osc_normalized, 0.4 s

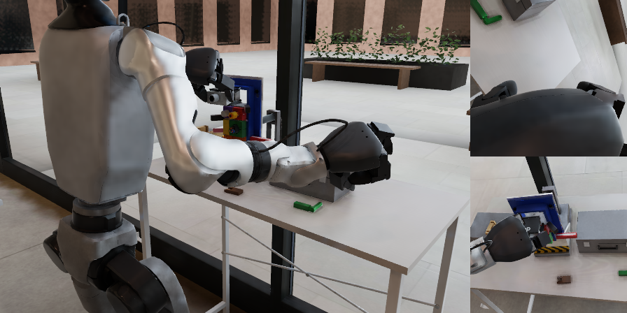R 276 -374 150, 80 4 -60, 55 -44 71, 75, tips -30 42 129, -32 129 127, -56 47 56. L 298 7 228, 63 3 -78, 16 -98 10, 57, tips 14 44 127, 13 111 132, 44 34 51. Camera -389 -638 381, 72 62 -30, 65 -76 0

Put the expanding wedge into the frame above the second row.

[0.000, 0.000, 0.000, 0.000, 0.000, 0.000, -0.68, 0.000, 0.000, 0.000, 0.000, 0.000, 0.000, 0.000, 0.000, 0.000, 0.047, -0.004, -0.040, 0.016, 0.021, -0.006, 0.72, 0.000, 0.000, 0.000, 0.000, 0.000, 0.000, 0.000, 0.000, 0.000]
